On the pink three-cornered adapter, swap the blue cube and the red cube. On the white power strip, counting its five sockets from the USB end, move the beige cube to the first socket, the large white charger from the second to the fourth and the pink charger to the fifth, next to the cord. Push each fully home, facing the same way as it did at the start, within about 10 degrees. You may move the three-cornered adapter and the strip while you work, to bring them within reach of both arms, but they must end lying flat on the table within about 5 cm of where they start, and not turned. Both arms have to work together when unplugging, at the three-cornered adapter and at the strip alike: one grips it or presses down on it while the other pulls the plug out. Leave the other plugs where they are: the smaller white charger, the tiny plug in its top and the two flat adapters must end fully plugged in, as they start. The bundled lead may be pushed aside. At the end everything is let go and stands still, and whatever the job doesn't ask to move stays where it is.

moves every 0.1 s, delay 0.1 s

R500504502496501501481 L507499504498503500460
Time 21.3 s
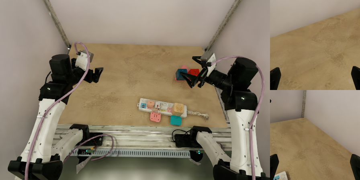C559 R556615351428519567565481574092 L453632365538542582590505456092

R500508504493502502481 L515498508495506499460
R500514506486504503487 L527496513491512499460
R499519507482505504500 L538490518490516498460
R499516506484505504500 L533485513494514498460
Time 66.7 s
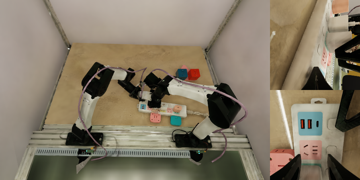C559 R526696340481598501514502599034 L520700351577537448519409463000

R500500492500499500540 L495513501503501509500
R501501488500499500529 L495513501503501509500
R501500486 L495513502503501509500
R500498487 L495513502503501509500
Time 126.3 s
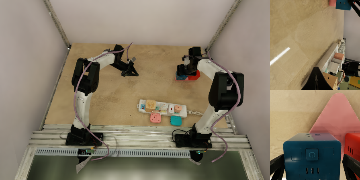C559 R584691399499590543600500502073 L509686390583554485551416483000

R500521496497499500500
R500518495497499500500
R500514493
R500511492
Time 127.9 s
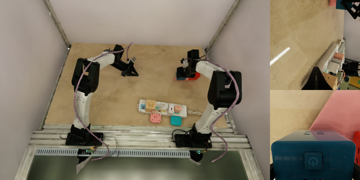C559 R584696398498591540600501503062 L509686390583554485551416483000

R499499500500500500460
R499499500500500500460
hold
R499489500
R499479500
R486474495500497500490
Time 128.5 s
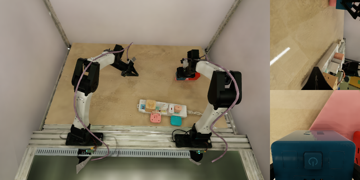C559 R584696398498592540600501503062 L509686390583554485551416483000

R472469490500494500490
R471469492502494500490
R462470490504492500490
R458473490505491500490
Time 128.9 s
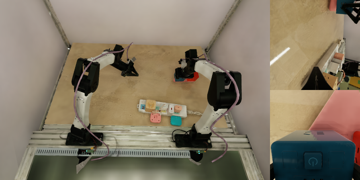C559 R579695394496593536600501507062 L509686390583554485551416483000

R459474491506492500490
R457476490507491500490
R457477489507492500490
R461478490507493500490
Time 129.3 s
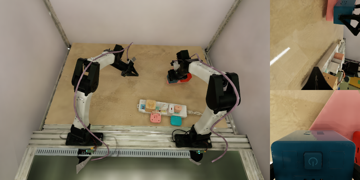C559 R566694389491594534598502519062 L509686390583554485551416483000

R460477491507493500490
R460477492508492500490
R462477493508493500490
R461478491508493500490
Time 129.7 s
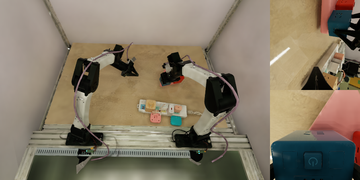C559 R553694384487594532596503529062 L509686390583554485551416483000

R460477492508493500490
R462477493508494500490
R460477493508493501490
R459477493508493501490
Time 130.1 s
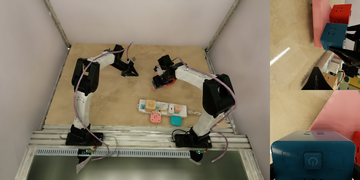C559 R542694379484594530592504538062 L509686390583554485551416483000

R461477495508494501490
R462480498508494501490
R466482502508496501490
R470484506509497501490
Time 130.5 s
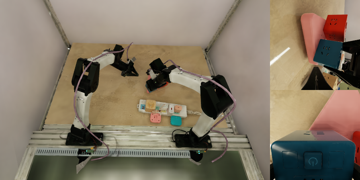C559 R530694372480594528587504548062 L509686390583554485551416483000

R479485510508499501490
R485490513508501501490
R489492517509502502490
R490495517509502502490
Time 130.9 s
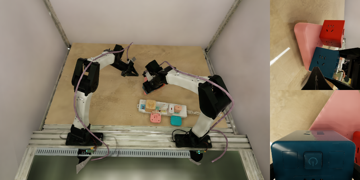C559 R526695370480594527586503551062 L509686390583554485551416483000

R491496516508502502490
R492498513507502501490
R494500511506502501490
R495501509506501500490
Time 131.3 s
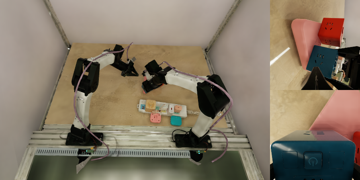C559 R524695372479593530586503551062 L509686390583554485551416483000

R496502508505501500490
R496503507505501500490
R496503506504501499490
R496504506504501499490
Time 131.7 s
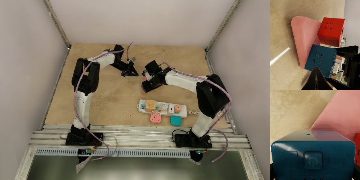C559 R524696373478592531586503551062 L509686390583554485551416483000

R496503505503501499490
R497503504503501499490
R497503503
R497503503
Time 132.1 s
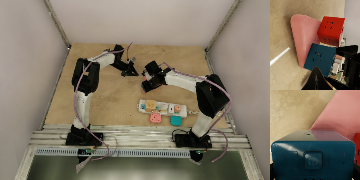C559 R524696374478592533586502551062 L509686390583554485551416483000

R497502503
R497502502
R498502502
R498502501
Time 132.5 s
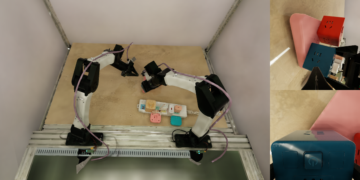C559 R524697374479591535586501550062 L509686390583554485551416483000

hold
hold
hold
hold
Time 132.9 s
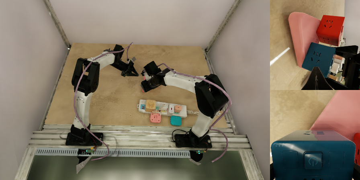C559 R523697375479591536587500550062 L509686390583554485551416483000

hold
R501502499
R501502499
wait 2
R501501500 L509505498
R501502501 L518509496500501500500
R501502501 L528516495500502500500
R501501501 L536523492499503500500
R501501501 L534531492498503501500
R501501501 L529538495497501502500
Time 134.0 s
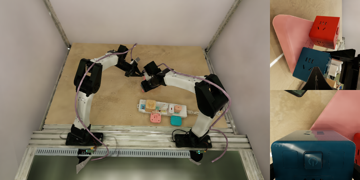C559 R523697375479591536587500550062 L516687388584552483549415479000

R501501501 L516540500497499502500
R501501501 L507538503499498502500
R501501501 L499537504499498502500
R501502501 L495537503499498502500
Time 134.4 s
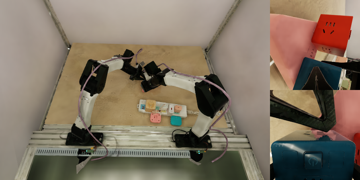C559 R523697375479591536587500550062 L523694387583552481548415480000

R501501501 L492538503499498502500
R501501501 L490540500498499503500
R501501501 L489541500497499503500
R501501501 L488541500498499503500
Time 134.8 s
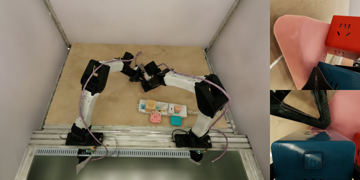C559 R523697375479591536587500550062 L522699388584551482548415479000

R501499502 L486545500498499504500
R500497503 L484550500498498506500
R499495504 L484549499497498507500
R498493505 L484548499497497509500
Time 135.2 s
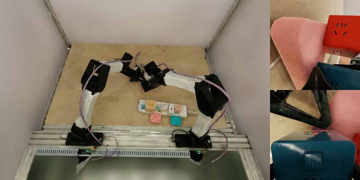C559 R523697375479591536587500550062 L522699388587545480541412477000

R498490505 L484549498496496511500
R498487505 L485548498496496512500
R498485505 L485549498496496512500
R499482504 L485549498496496513500
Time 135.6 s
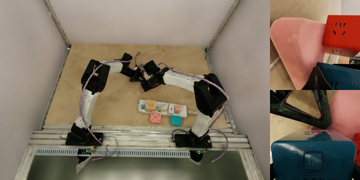C559 R523697375480592534587500550062 L522699388588544480539411477000

R499477503 L485548498496496513500
R500472503 L485548498497496514500
R500470502502500502490 L488540497497496514500
R500468502503500502490 L490534497497496514500
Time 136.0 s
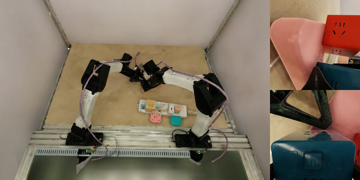C559 R523696375481592533587500550062 L522699388588542479538410477000

R500467502503500502490 L491530497497496514500
R500466502503500503490 L492526497497496514500
R500466502503500503490 L493523497497496514500
R499465502504500503490 L494521498497495514500
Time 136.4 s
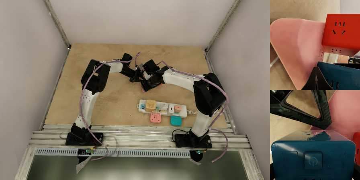C559 R523696375482593532587499550062 L522699388588542479538410477000

R498464503504500504490 L494518499497495514500
R498463503504500504490 L494516500497495514500
R498462504504500504490 L494513501498495513500
R497462504505500504490 L495512502498495513500
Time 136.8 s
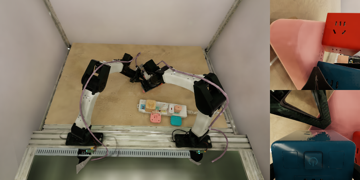C559 R524696374483593531587499550062 L523699387588543478539410478000

R497462505505500505490 L494512502499495512500
R496463506506500505490 L494513503499495512500
R496463506506500505490 L494513503499495511500
R496463506506500505490 L494513503499496511500
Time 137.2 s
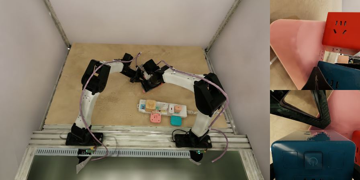C559 R524696374484594531587499550062 L523699387587544478540411479000

R496463506506500505490 L494513503499496511500
R496464506506500505490 L494513504500496511500
R496468506506500505490 L494513504501496509500
R497479506505500504490 L495512503501497507500
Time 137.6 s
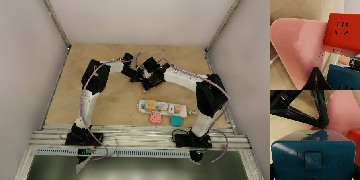C559 R523689375481593533587500550062 L523699387586547479543412480000

L495512503501497506500
R503515498498500498490 L495512502500498506500
R503517497497500498490 L495512501500498505500
R503517497497500498490 L495512501500498505500
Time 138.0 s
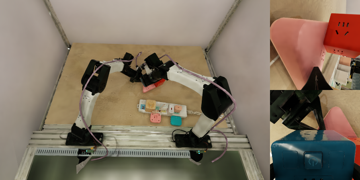C559 R522682376477590538587501550062 L523699387585549480545413480000

R503516498497500498490 L496511502500498505500
R501513498 L496511502500498505500
R500509499 L496512502500498505500
R499503500 L496511502500498505500
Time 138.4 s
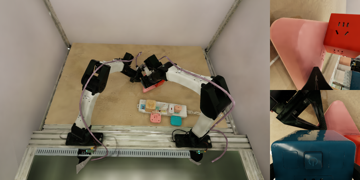C559 R523686375479591535587500550062 L523699387585549480545413480000

L496511502500498505500
R499498501 L496511502500498505500
L496511502500498505500
L496511502500498505500
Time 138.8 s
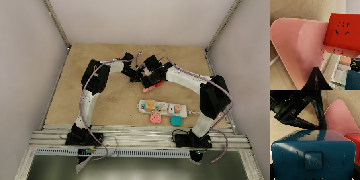C559 R523687375479591535587500550062 L523699387585549480545413480000

L496511502500498505500
R502489497 L496511502500498505500
R505479493499501500490 L496511502500498505500
R514468493501502501490 L496511502500498505500
R523456494503504502490 L496511502500498505500
R522450497505504504490 L496511502500498505500
R530458509509507505490 L496511502500498505500
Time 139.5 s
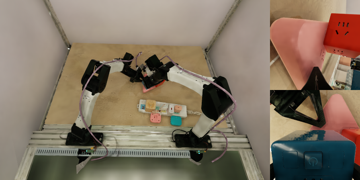C559 R525683374480592535587501549062 L523699387585549480545413480000

R535473517511508505490 L496511502500498505500
R537486520512508504490 L496511502500498505500
R540492523514509505490 L497506501500498505500
R537489527517509506490 L499500500500498505500
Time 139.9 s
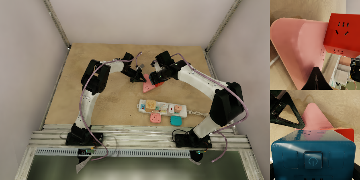C559 R536678377480588543591501541062 L523699387585549480545413480000

R533483530519508506490 L500496500500498505500
R541484535520511504490 L499491500500498504500
R546485538521513503490 L498485500
R538483534521510504490 L499481500
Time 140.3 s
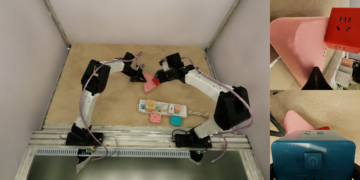C559 R546678384479581554594502534062 L523699387583553481549415480000

R537486533521510504490 L502481499500497500500
R537488533521510505490 L506482497500495498500
R535490531520509505490 L508482496501494497500
R528499528519507505490 L511483495502491496500
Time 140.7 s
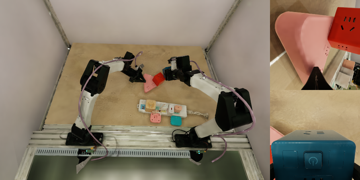C559 R559680391484573567597501523062 L521699386580557484555418484000

R520507527518505504490 L516482494503488496500
R515518525516503504490 L520482493503487496500
R513526522513503503490 L522482493503486495500
R511523520513503503490 L523480496504487494500
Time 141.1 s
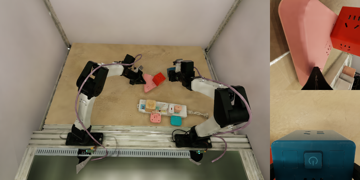C559 R567688396487566574599501517062 L522699383579561494561421492000

R508514520514502503490 L520479498504488493500
R505503519514501503490 L518479500504491493500
R504498517512501503490 L516478501504493492500
R502496514511501502490 L515478500504496492500
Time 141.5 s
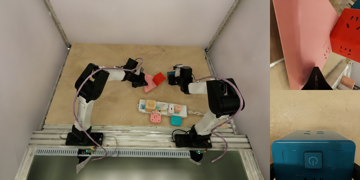C559 R569699398488562577599502514062 L525700381577564505564423500000

R501498511509500502490 L514478499504497492500
R501501507507500501490 L513478498505499492500
R501500506505500501490 L513478498504500492500
R501499506505501501490 L512478498504502492500
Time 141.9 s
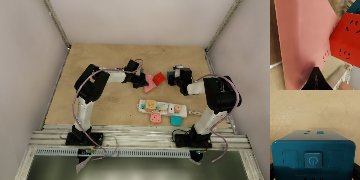C559 R569700399487559580599502514062 L526700382576564510564423504000

R501502504503501501490 L512477498504503491500
R502502503 L511478497504504491500
R502503502 L511477497504504491500
R502505501 L511478498504505492500
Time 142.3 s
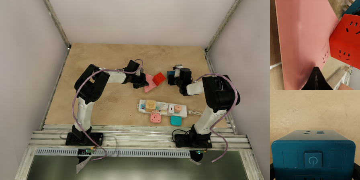C559 R569700401487556582599502515062 L526700381576564512564423505000

R502506500 L511478498504505492500
R502507499 L509481499504504493500
R502507498 L507486500502503495500
R502507498 L504493500501502497500
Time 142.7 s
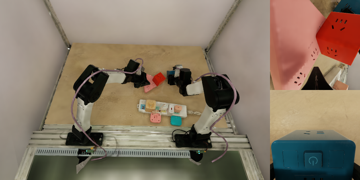C559 R569701401487555583599502515062 L529695381579560512560420501000

R502507498
R502507497 L500502500
R502507497 L499503501
R502507497 L499503501
